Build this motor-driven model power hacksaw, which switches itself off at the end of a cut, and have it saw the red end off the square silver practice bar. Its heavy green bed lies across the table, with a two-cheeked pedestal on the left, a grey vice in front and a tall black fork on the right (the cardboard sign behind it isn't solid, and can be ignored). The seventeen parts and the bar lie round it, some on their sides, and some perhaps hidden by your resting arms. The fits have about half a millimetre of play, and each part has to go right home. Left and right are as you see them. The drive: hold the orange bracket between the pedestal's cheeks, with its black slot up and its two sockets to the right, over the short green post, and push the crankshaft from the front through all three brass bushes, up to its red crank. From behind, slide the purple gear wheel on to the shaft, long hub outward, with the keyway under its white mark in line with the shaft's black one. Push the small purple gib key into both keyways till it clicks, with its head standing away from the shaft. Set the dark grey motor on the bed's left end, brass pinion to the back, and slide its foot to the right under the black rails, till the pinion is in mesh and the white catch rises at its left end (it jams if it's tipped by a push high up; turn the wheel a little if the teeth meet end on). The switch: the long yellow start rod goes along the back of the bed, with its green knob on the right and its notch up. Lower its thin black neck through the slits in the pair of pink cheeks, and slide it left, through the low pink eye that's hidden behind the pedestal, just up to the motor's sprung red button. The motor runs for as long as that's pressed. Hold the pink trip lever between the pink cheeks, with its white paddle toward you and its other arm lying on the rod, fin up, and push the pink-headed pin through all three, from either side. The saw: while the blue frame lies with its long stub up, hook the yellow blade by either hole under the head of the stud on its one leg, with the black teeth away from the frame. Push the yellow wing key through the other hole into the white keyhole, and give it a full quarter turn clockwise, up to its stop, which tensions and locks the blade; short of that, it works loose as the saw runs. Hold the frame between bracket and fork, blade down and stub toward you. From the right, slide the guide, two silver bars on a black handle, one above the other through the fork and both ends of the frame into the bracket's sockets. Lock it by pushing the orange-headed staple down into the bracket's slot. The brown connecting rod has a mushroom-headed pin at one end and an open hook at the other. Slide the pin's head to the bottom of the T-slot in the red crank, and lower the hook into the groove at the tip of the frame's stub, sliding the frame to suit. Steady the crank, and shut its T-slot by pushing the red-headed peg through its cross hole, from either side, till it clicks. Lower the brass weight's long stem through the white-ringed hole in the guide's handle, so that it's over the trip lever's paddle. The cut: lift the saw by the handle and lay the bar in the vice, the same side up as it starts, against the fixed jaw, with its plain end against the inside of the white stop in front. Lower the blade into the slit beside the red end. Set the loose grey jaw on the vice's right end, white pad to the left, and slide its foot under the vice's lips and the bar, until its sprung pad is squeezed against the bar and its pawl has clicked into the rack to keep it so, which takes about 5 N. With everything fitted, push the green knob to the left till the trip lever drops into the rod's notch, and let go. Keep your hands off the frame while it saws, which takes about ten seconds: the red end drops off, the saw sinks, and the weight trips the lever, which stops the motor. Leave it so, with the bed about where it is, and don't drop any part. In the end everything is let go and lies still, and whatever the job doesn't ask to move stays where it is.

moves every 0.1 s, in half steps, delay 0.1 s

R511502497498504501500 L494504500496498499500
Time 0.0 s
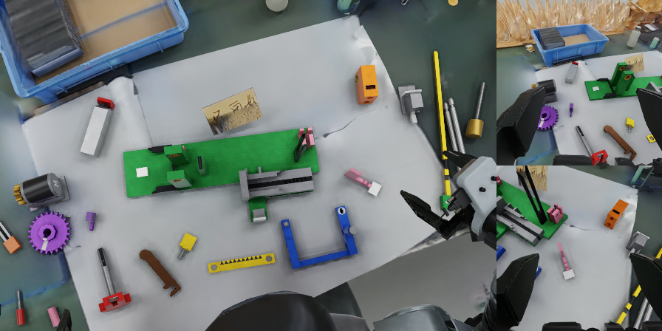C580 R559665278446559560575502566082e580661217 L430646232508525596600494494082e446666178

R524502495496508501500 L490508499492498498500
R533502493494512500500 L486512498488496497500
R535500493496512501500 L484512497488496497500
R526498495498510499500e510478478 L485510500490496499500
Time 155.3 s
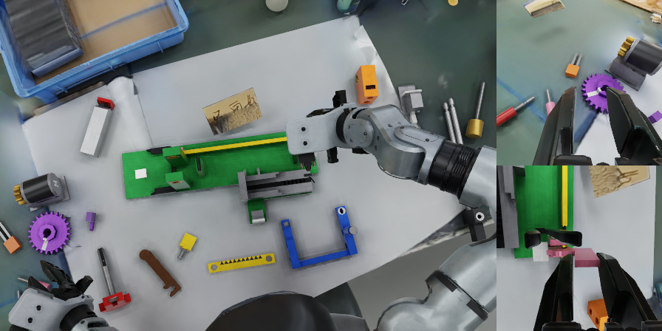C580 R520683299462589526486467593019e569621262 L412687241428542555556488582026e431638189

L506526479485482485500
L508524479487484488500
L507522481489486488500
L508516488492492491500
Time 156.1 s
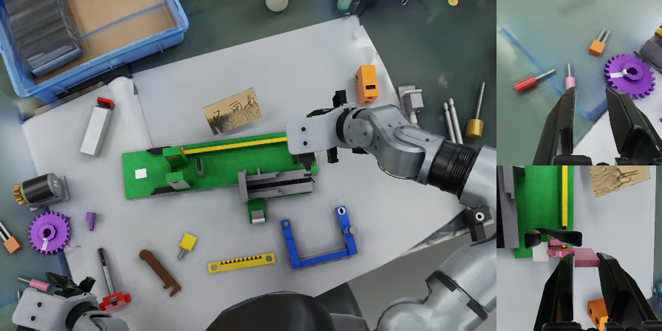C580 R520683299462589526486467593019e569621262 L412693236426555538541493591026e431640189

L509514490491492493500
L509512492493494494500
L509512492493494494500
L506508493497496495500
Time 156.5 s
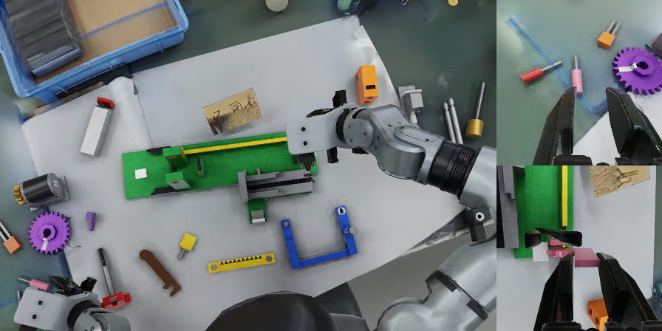C580 R520683299462589526486467593019e569621262 L412694234426558532537496593026e431641190

L507508496497498495500
L508510494497498495500
L508510494497496495500
L508510494497496495500
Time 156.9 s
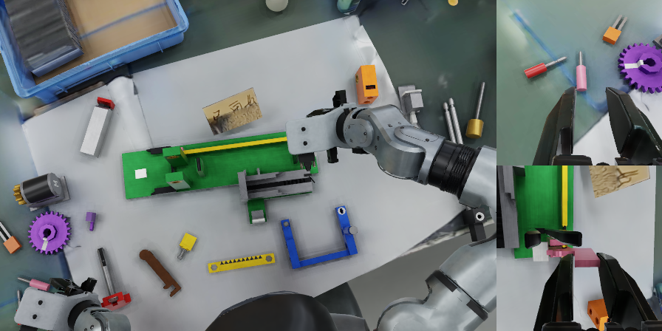C580 R520683299462589526486467593019e569621262 L413696233426561529534497594026e431641190

L506510493495496496500
L506510493495496496500
L506510493495496496500
L506510493497496495500
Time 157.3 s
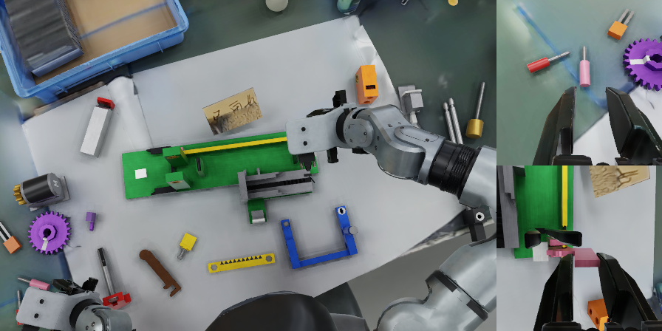C580 R520683299462589526486467593019e569621262 L413697233426562526532499595026e431642190

L506510493497496495500
L506508493
L506506495
L505504497
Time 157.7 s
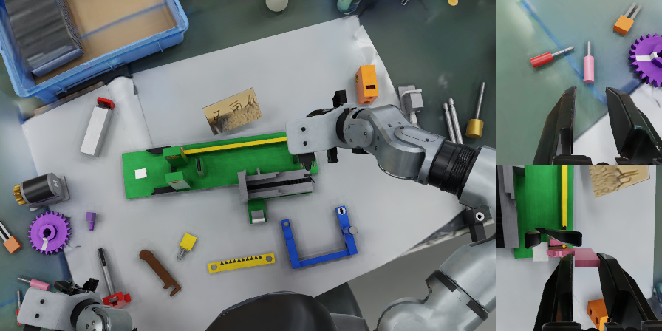C580 R520683299462589526486467593019e569621262 L413698232427564523530500596026e431643190

L505504497
L505504497
L505504497
hold
hold
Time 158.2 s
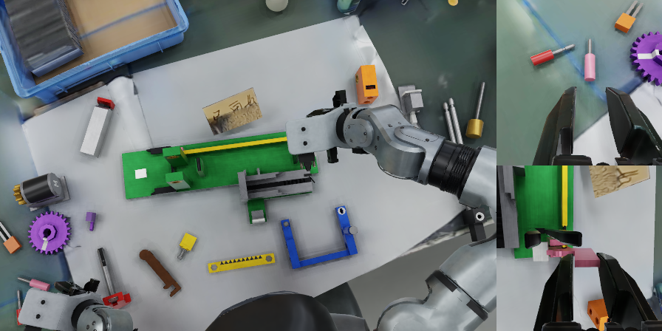C580 R520683299462589526486467593019e569621262 L414698231427564523529500596026e431643189

hold
hold
L498502499
L496504501
L494506500
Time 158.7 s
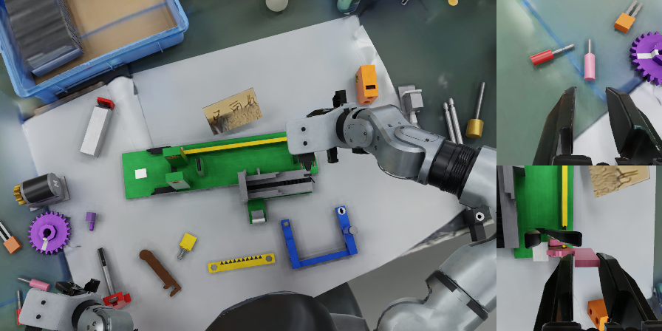C580 R520683299462589526486467593019e569621262 L414698231427564523530499595026e431643189

L492506500
L491506502
L491506502
L491506502
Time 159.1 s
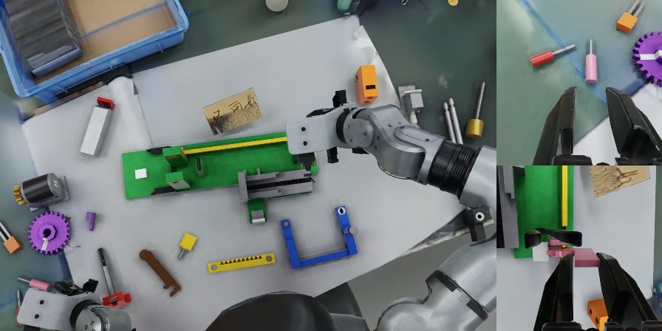C580 R520683299462589526486467593019e569621262 L412699231427564523530500596026e431643189

L491504504
L491504504
L489504503
L491504502
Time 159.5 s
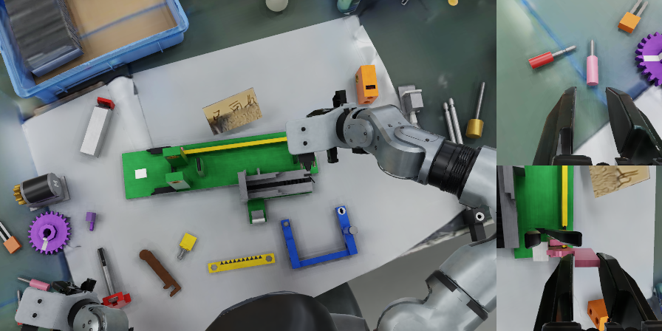C580 R520683299462589526486467593019e569621262 L411700231427565523530500596026e431643189

L491504504
L493504504
L490504505
L490504505
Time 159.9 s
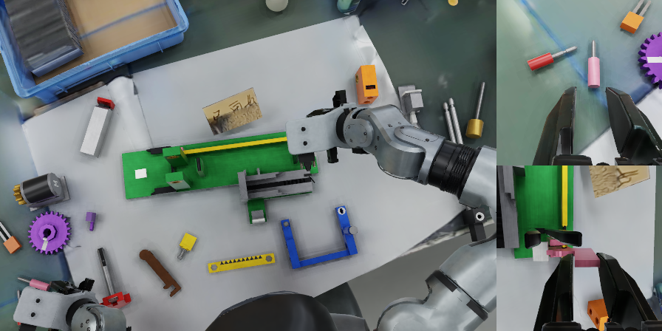C580 R520683299462589526486467593019e569621262 L410701231427565523530500596026e431644189

L490504505
L491504504
L491502504
L490502505
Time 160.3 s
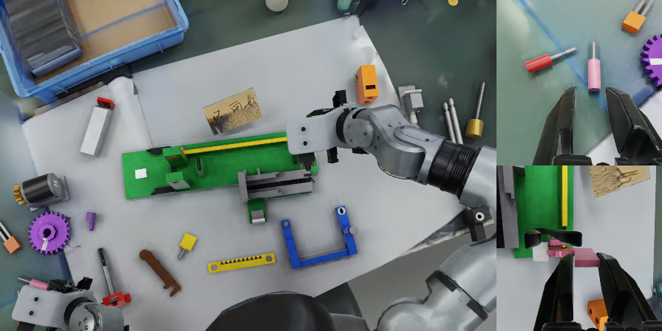C580 R520683299462589526486467593019e569621262 L409702232427565523530500596026e431644189

L490504505e504512493
L490504505e505512491
L488502507
L488496513
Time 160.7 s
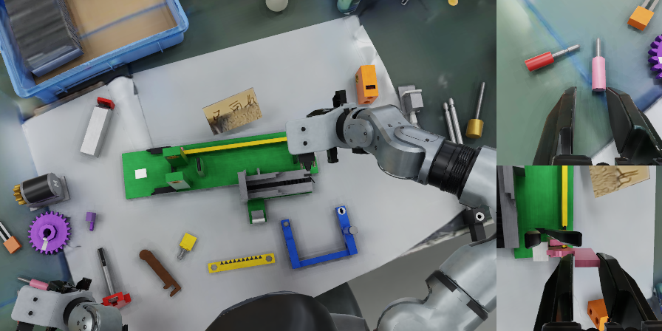C580 R520683299462589526486467593019e569621262 L408704232428565522529500596026e432646188

L490500507
L490500505
L490502505
L490502505
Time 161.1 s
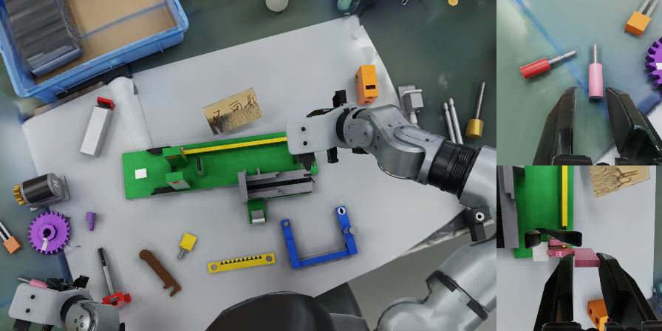C580 R520683299462589526486467593019e569621262 L407704232427565523530500595026e432646188

L493502504
L495500503e504508495
L497498503
L496494505
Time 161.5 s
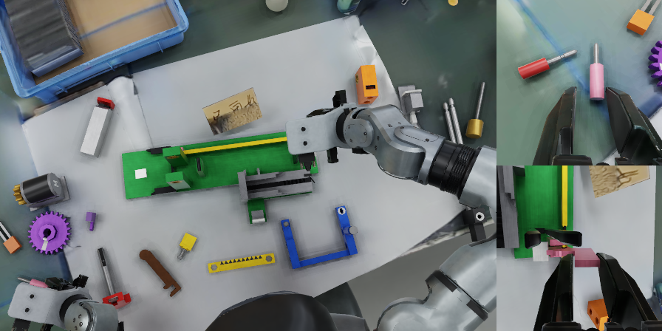C580 R520683299462589526486467593019e569621262 L407705232428565522529500596026e432647188

L496494507
L496496505
L497496503
L494496505
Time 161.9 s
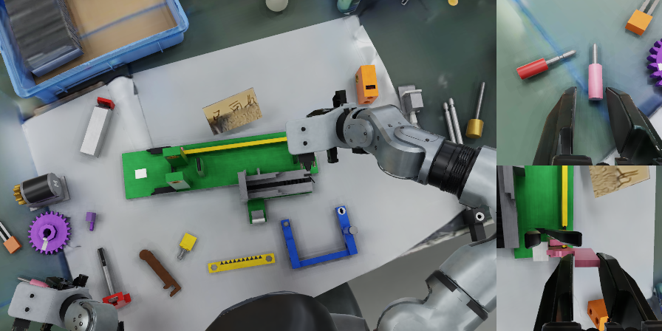C580 R520683299462589526486467593019e569621262 L407705233427565523530500596026e432648188

L494496505
L495496503
L497496503
L497496503
L497496503
L497496503
L497496503
L497496503
L497498503
L497498503
L498498501
hold
L497498503
L498498501
L498498501
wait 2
L498498501500500500474
L498498501500500500474
L498498501500498500488
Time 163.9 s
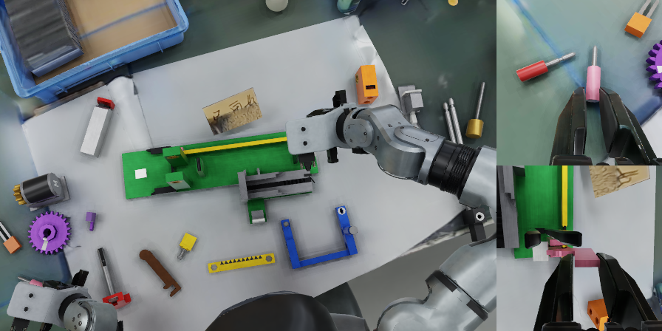C580 R520683299462589526486467593019e569621262 L406705233427565523530500596011e432648188

L498498499500498500490
L498498499500500500490
L500500500500500500490
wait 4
L499482502
L499466502
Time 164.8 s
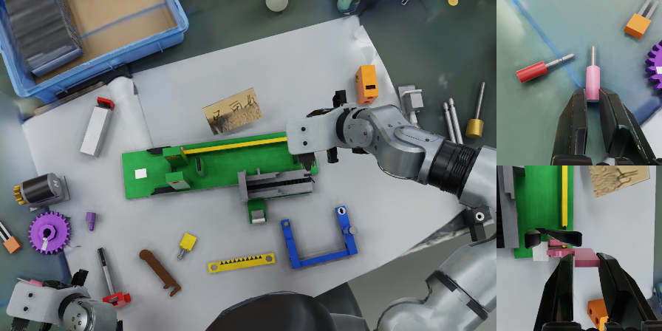C580 R520683299462589526486467593019e569621262 L406704233427564523530500595011e432645188

L503444520506506500490
L505432539512512501490
L509434563520522504490
L511444576526528503490
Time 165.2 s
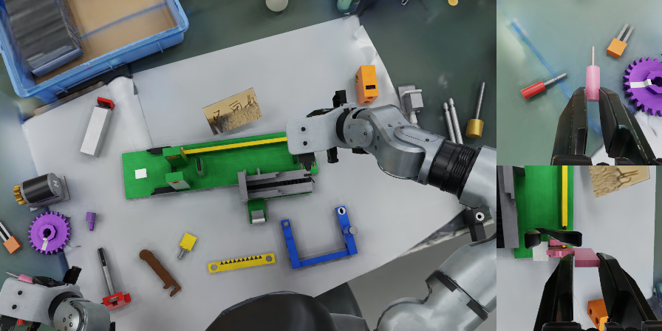C580 R520683299462589526486467593019e569621262 L406694237427562529535497594011e430639190

L510462561522524502490
L506472545516518503490e502506492
L505478535512512503490e501514488
L504476538511514505490
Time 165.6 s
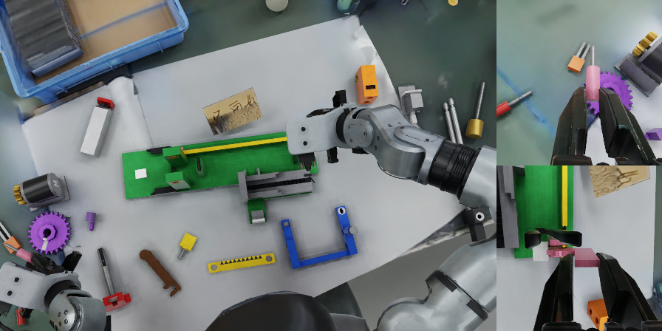C580 R520683299462589526486467593019e569621262 L408689246432557545547488587011e430636190

L502470542512514508490
L502484528509510505490
L505486524509510505490
L507486527507512504490
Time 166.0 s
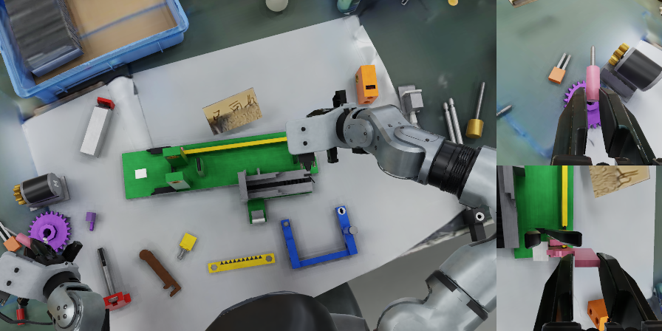C580 R520683299462589526486467593019e569621262 L408685252433552553553483583011e430638190

L508484529507514504490
L508484529507514504490
L508486529509514505490e502518492
L506488523507512504490e503520490
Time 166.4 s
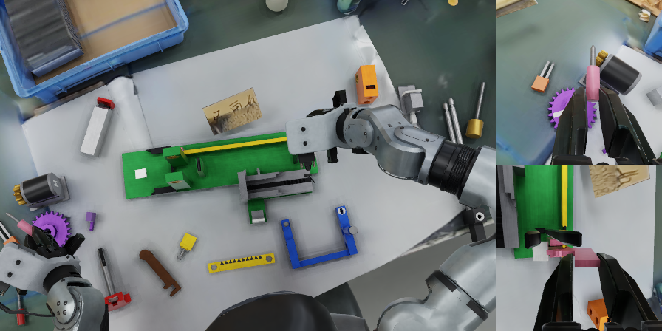C580 R520683299462589526486467593019e569621262 L410683258438548562561480577011e430639190

L506484523507512506490
L509480527509514507490
L511480532509514505490
L512482531509514505490
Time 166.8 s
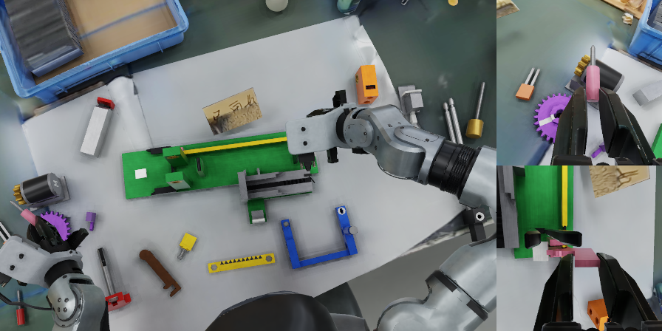C580 R520683299462589526486467593019e569621262 L412681261441544568566478572011e431642189

L513486529507514504490
L509490519505510504490
L509490519505510506490
L512490522505512506490
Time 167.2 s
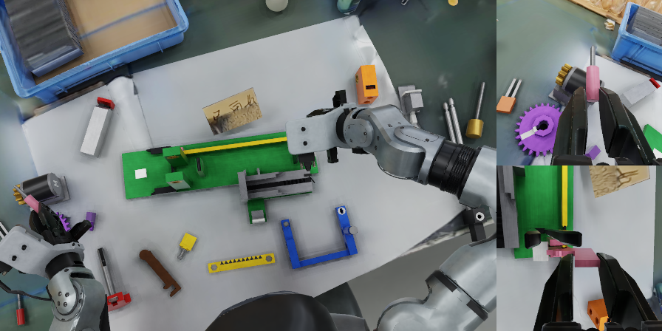C580 R520683299462589526486467593019e569621262 L414678266445540574572477566011e431643190

L515486527507516504490
L517486528507516504490
L517486528507516504490e501518502
L511490520505510504490e502516501
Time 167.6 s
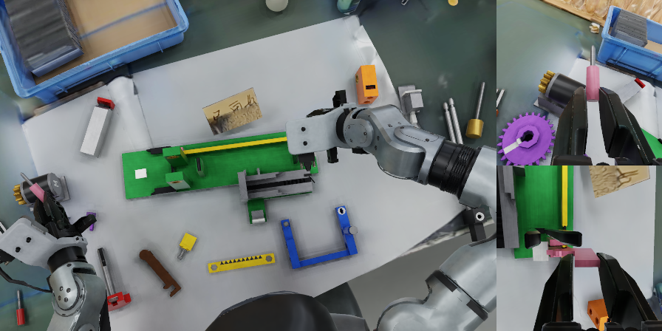C580 R520683299462589526486467593019e569621262 L417676270451535580578476558011e431645191

L509488519505510506490
L512480524509512507490
L519482526509516507490
L520488524507516506490
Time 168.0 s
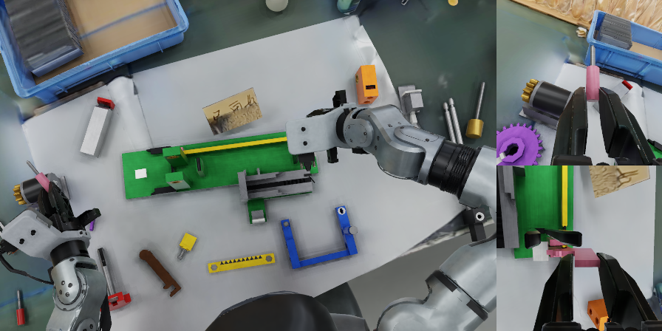C580 R520683299462589526486467593019e569621262 L419674274456531584582476552011e431647192

L519486526507516506490
L512490518503510503490
L514492517503510503490
L519490520505512504490
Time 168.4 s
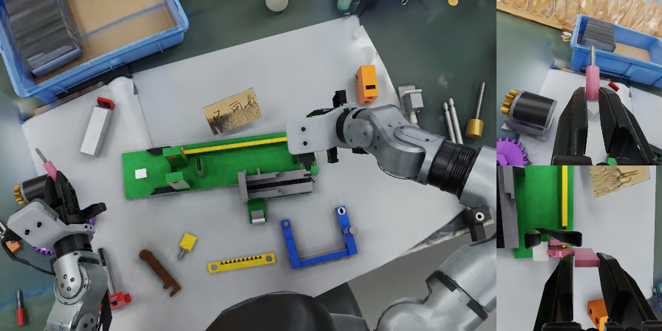C580 R520683299462589526486467593019e569621262 L422673278462527588587477544011e431648193

L522486525507516506490
L524488524505516506490
L522490523505516506490
L524490524505516506490
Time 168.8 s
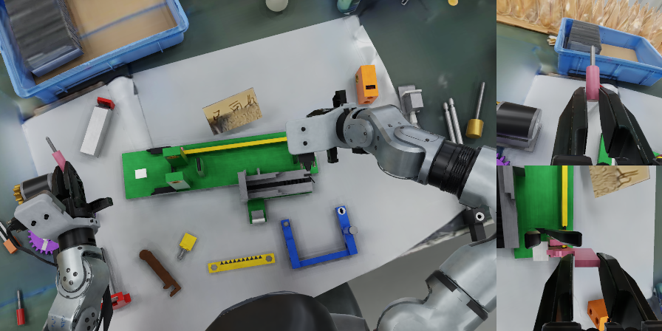C580 R520683299462589526486467593019e569621262 L426671282470524592591478535011e431650195

L525490522505516506490
L527490522505516506490
L527490522505516506490
L527490522505516506490
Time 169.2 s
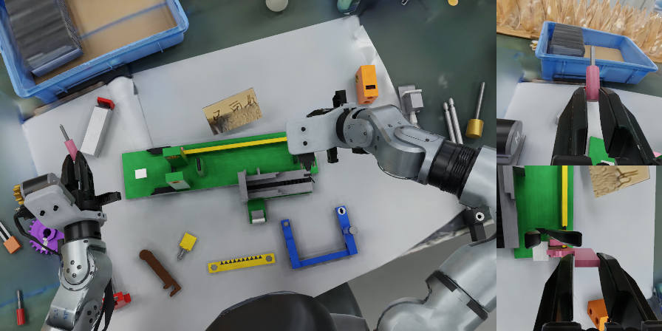C580 R520683299462589526486467593019e569621262 L431670286478520595594479526011e431651197

L527490520505518506490
L527492520505518506490
L527492520505516506490
L527490520505516506490
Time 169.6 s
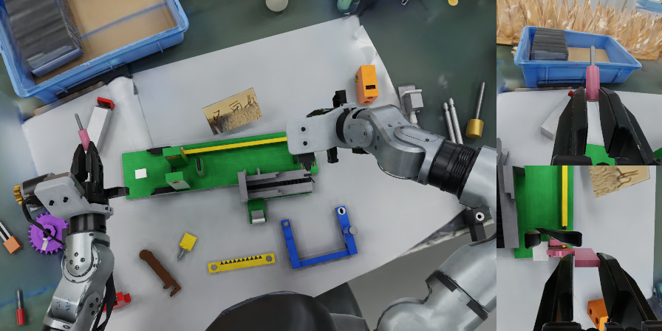C580 R520683299462589526486467593019e569621262 L435669289488517598597482515011e431653200

L528490518504516507490
L528492518502516507490
L530494519503518505490
L530494517503518505490
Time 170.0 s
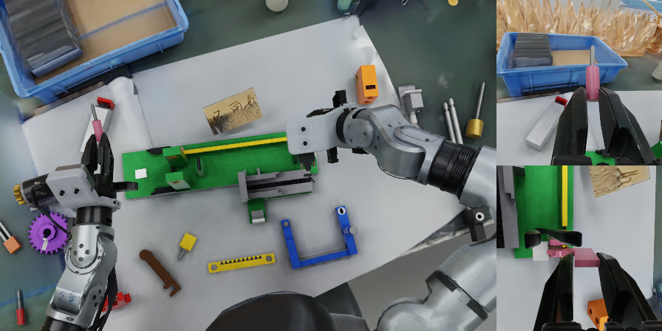C580 R520683299462589526486467593019e569621262 L441668293497515599599485505011e431654202

L530494517503518505490
L530492517505516506490
L530494517503516505490
L531494515502516507490
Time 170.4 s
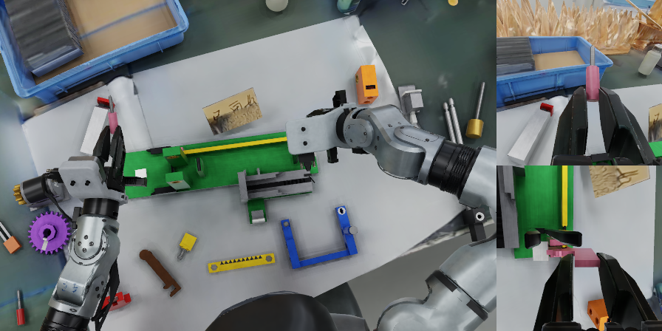C580 R520683299462589526486467593019e569621262 L447667296508514599599488494011e432655205

L531494515502518507490
L533494514503518505490
L532494513503516505490
L532494513503516505490
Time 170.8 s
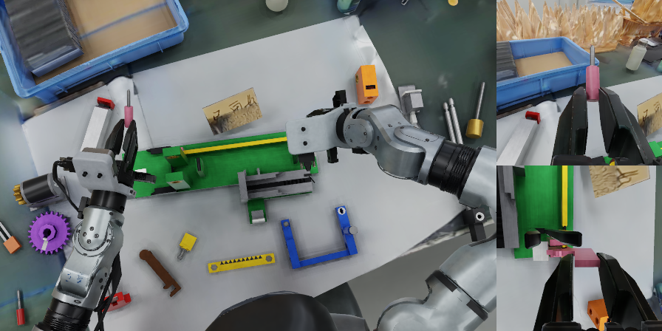C580 R520683299462589526486467593019e569621262 L451667298517513598598492484011e432656208

L532496513502518507490
L532496511502518507490
L534496512500518506490
L532494511501516504490
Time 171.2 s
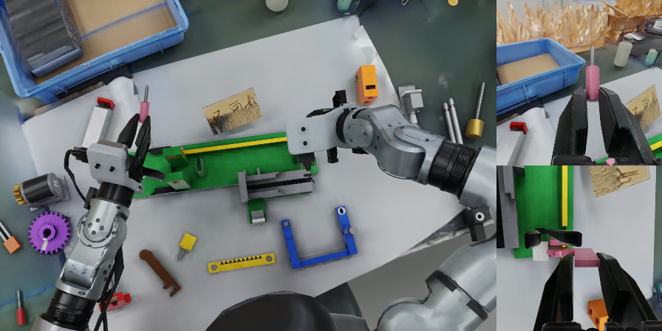C580 R520683299462589526486467593019e569621262 L458668300527514595596496473011e433656211

L530496511501516504490
L531498509501516504490
L535496510500518506490
L535496510500518506490
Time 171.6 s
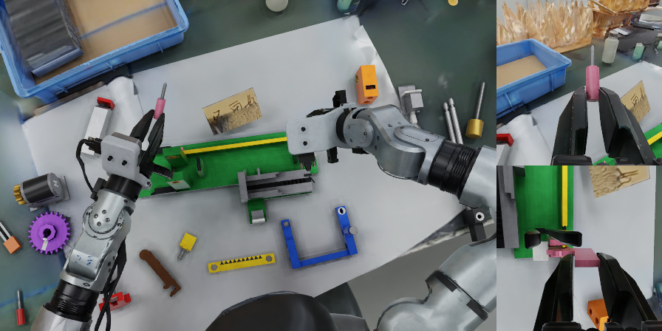C580 R520683299462589526486467593019e569621262 L463668301535515592594499465011e433657214

L531496509501516504490
L529498506501516504490
L531498507500518506490
L533498507500518506490
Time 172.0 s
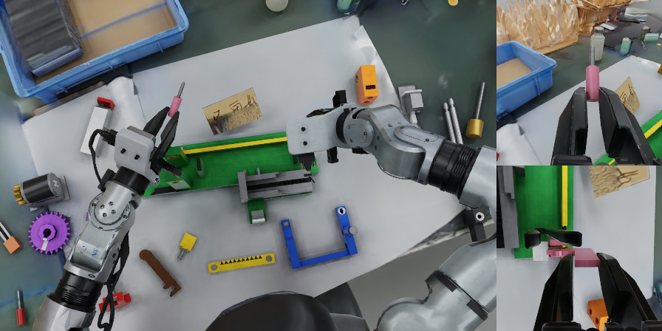C580 R520683299462589526486467593019e569621262 L468669302544517588589502455011e434657217

L535498508500518506490
L529498506501514504490
L528498504501516504490
L530498504498518506490
